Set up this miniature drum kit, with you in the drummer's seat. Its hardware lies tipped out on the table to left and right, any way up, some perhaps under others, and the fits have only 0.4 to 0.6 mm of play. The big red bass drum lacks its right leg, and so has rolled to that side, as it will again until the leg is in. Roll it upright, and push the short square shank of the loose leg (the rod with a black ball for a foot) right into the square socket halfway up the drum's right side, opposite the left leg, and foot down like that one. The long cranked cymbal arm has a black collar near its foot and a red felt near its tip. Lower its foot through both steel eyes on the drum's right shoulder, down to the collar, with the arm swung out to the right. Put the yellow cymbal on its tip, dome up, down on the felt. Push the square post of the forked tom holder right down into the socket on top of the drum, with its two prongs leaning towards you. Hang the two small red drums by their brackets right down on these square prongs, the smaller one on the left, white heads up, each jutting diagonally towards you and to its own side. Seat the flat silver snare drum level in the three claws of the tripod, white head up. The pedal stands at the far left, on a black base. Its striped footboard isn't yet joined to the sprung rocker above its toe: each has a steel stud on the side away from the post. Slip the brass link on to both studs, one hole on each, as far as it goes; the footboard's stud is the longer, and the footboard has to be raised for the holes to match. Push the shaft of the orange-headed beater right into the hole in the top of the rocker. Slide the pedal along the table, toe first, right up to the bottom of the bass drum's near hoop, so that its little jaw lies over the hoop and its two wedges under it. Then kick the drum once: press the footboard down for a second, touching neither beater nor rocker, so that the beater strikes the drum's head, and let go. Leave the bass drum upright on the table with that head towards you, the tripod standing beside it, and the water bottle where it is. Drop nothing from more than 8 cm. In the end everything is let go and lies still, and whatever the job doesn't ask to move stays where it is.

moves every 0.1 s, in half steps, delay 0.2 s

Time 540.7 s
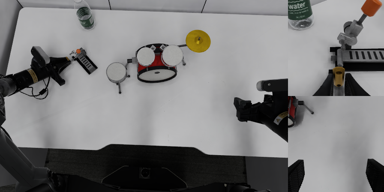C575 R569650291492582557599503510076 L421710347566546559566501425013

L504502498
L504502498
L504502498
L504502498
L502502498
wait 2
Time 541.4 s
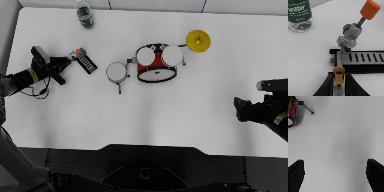C575 R569650291492582557599503510076 L422710347566545560566501425013

hold
hold
hold
hold
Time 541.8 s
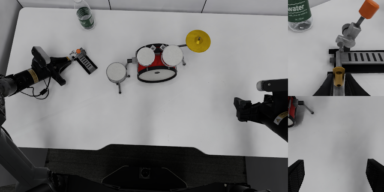C575 R569650291492582557599503510076 L422710347567545560566501425013

hold
L502500502
hold
L502498502
L500496502
L500498502
L500500504
L500502504
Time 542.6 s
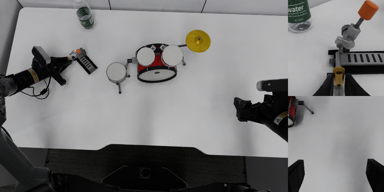C575 R569650291492582557599503510076 L422710347567545560566502425012

L500504504
L500504504
L500506502
L500504502
L502504502
L502502502
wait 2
L502502504
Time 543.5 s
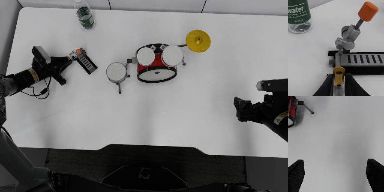C575 R569650291492582557599503510076 L423709347567545560566502425012

L502502504
L504502506
L502502506
L502502504
hold
L498502504
hold
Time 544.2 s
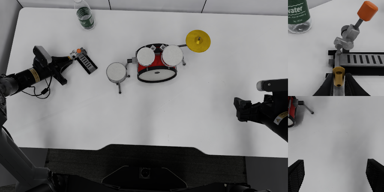C575 R569650291492582557599503510076 L423710347567545560566502425012

hold
hold
hold
hold
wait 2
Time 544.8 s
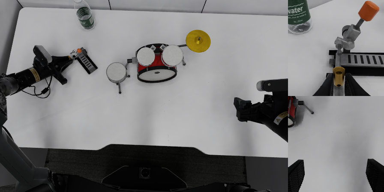C575 R569650291492582557599503510076 L423710348567545560566502425012

L498502502
L498504502
L498504500
L498502500
hold
L500500500
L502500498
hold
L500500498
hold
L500500500
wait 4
L502498500
hold
L502498500
L504498502
L504500502
L506498504
L504500502
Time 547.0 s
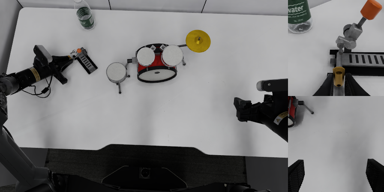C575 R569650291492582557599503510076 L423710348567545560566502425012

hold
hold
hold
L500494500502502500490
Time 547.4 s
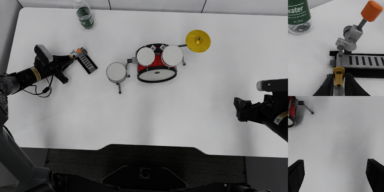C575 R569650291492582557599503510076 L424710349566545560566502425012

L500490498500504500490
L500486498500506500490
L500482500502508500490
L502480498502508502490
L504478498502508500490
L504480498502508500490
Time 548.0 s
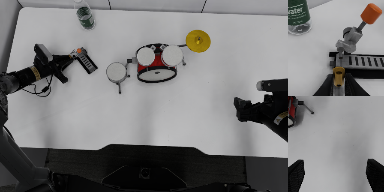C575 R569650291492582557599503510076 L424709349567545559566501424012

L504482498502508500490
L504484498504508500490
L502486498504506498490
L502488498504506498490
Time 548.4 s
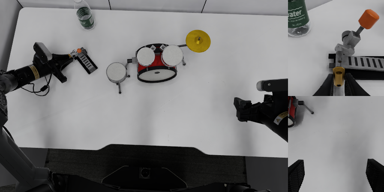C575 R569650291492582557599503510076 L424708349568546557564501423012

L504488498504506498490
L502490498504504498490
L502490498
L502492498
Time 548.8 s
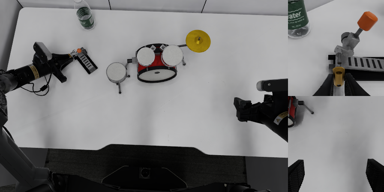C575 R569650291492582557599503510076 L424707349568546557564501423012

L502494500
L502496500
hold
hold
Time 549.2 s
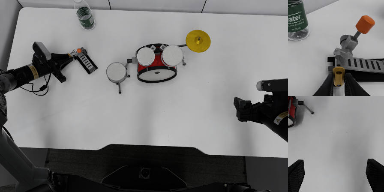C575 R569650291492582557599503510076 L424706349569544557563501422012

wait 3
L502500502
L502502502
L502502504
L500502504
L502500504
L502502506
L502502506
L502502504
L502502504
L500502504
hold
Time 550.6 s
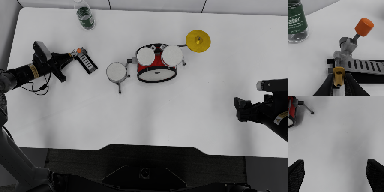C575 R569650291492582557599503510076 L425706349570544556562502422012

hold
hold
hold
hold
hold
L498502498
L496502498
L496502498
L496504498
L496504498
L498502498
L498502500
hold
L500502500
hold
hold
hold
hold
hold
L502500500
L502500502
hold
hold
L502498502
L502498502
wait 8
L502498500
hold
hold
hold
hold
hold
L500500500
hold
L500502500
L500504500
hold
L502504500
L502502500
L502500500
hold
L502498500
L502500500
hold
L502502502
hold
hold
hold
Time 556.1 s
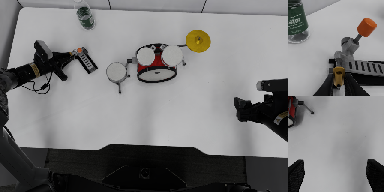C575 R569650291492582557599503510076 L426706350569545557563502422012

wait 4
L500500500498506500490
L498500500498510500490
L498500500500508500490
L498502498
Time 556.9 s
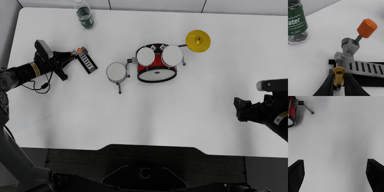C575 R569650291492582557599503510076 L426706350570545556562502421012

L498500498
hold
L498500500
L500500500
hold
L500500502
L502500502
L502500502
L504500502
L504500504
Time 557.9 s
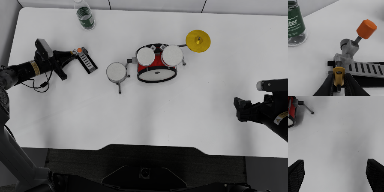C575 R569650291492582557599503510076 L427706351572544554559502420012

L504500504
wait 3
L500502500
L500502500498502500490
L500500502
hold
L500500500
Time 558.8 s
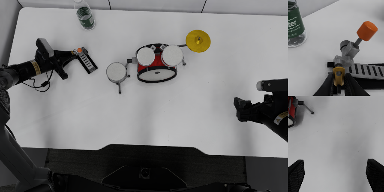C575 R569650291492582557599503510076 L427706351572544553559502419012

L500502500
L500502502
L502500502
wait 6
L500500500500500500514
L500500500500500500509
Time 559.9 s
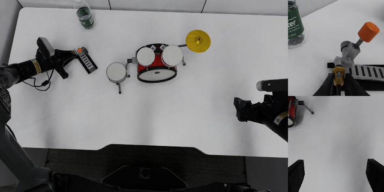C575 R569650291492582557599503510076 L428706352572545553559501419012

L500500500500500500505
hold
hold
hold
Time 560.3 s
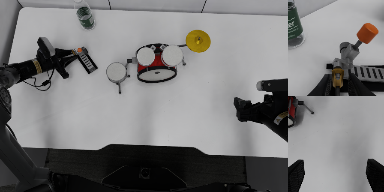C575 R569650291492582557599503510076 L428706352572545553558501419021

hold
L481486489500498502500
L465472478500496504500
L466448476498486506500
L477434479496480506500
L495420486497470508540
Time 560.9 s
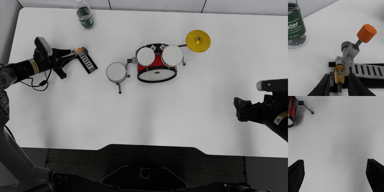C575 R569651291492582557599503510076 L425703351571546554560502420021

L505414492497462510540
L512420495495456508526
L512430499492452507507
L510456507490452501500
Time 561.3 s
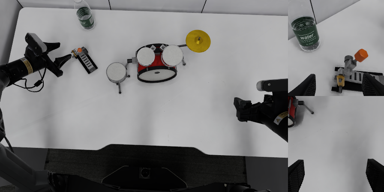C575 R569651291492582557599503510076 L424690349559550563571506430058

L509474513488450499500
L507492518486452495500
L507498518486452495500
L505502512486452493500
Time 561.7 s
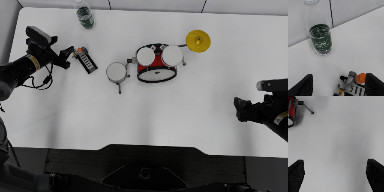C575 R569651291492582557599503510076 L427681351540555573586505449062

L507502508486452493500
L506502498485452491500
L505500492485452491500
L505500486487452491500
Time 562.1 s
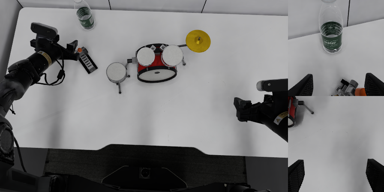C575 R569651291492582557599503510076 L429681353523560577596500471062

L505500480487452491500
L504500472487452491500
L506500464487452491500
L505506460485452491500
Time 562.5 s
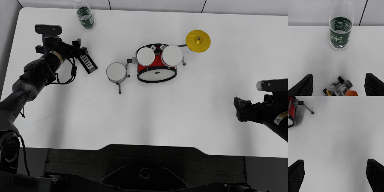C575 R569651291492582557599503510076 L432681352507564576600495496062

L505512458484452493500
L508530465482454495500
L512542475482454495500
L517562485480458497500
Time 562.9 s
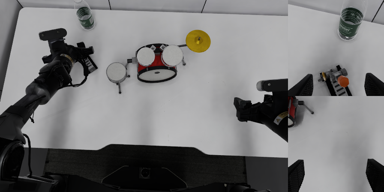C575 R569651291492582557599503510076 L435682346491570571597491521062

L517570487478464499500
L513564489480470501500
L509552489484476503500
L507542490488480503500
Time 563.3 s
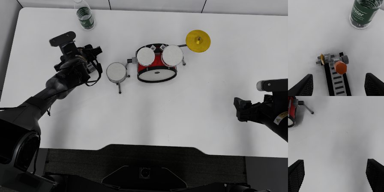C575 R569651291492582557599503510076 L438691344478577560591493542062

L505534490490484505500
L503528490492486505500
L503522490492488503500
L501520490494490502500
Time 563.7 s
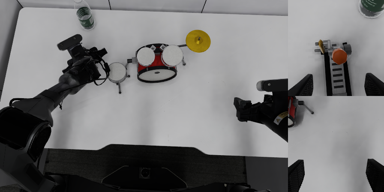C575 R569651291492582557599503510076 L441698344472580553586496551062

L501518492494490502500
L501520492494490504500
L501518492492492505500
L497512492494494502500
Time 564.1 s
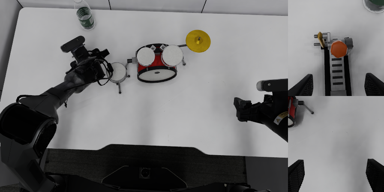C575 R569651291492582557599503510076 L442701343470581550584498555062

L495508492496496502500
L494504494
L494504494
L496504494
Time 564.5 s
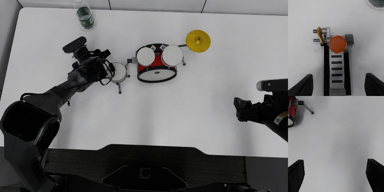C575 R569651291492582557599503510076 L442702343468582548582498557062

L494504494
L496502494
L498502496
hold
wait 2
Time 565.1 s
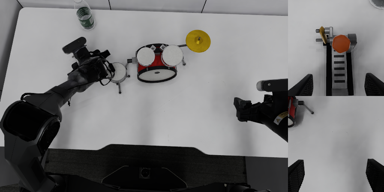C575 R569651291492582557599503510076 L442703342467582547582500557062

hold
L495514508
L489528515
L485536523
L488534529
L492520527
